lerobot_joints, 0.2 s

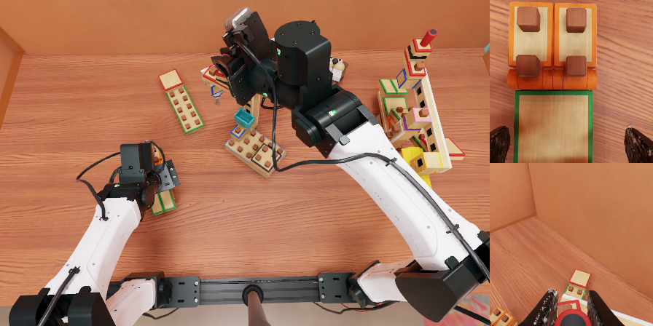R joints 33 95 94 -16 -15 -5, 415 66 379, 64 71 -28, 74 -67 0, 17. L joints 1 76 37 -24 -5 -16, 294 268 65, 46 10 -88, 30 -95 5, 79. Camera 60 34 796, 34 -1 -94, -3 -100 0
{"right_j1.pos": 32.6, "right_j2.pos": 95.4, "right_j3.pos": 94.0, "right_j4.pos": -15.8, "right_j5.pos": -15.3, "right_j6.pos": -4.6, "right_grip.pos": 18, "left_j1.pos": 0.6, "left_j2.pos": 75.6, "left_j3.pos": 37.2, "left_j4.pos": -24.4, "left_j5.pos": -5.4, "left_j6.pos": -16.0, "left_grip.pos": 82}

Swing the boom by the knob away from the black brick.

{"right_j1.pos": 33.7, "right_j2.pos": 103.8, "right_j3.pos": 104.0, "right_j4.pos": -17.5, "right_j5.pos": -15.0, "right_j6.pos": -4.4, "right_grip.pos": 14, "left_j1.pos": 1.4, "left_j2.pos": 74.9, "left_j3.pos": 37.6, "left_j4.pos": -23.6, "left_j5.pos": -7.3, "left_j6.pos": -14.7, "left_grip.pos": 84}
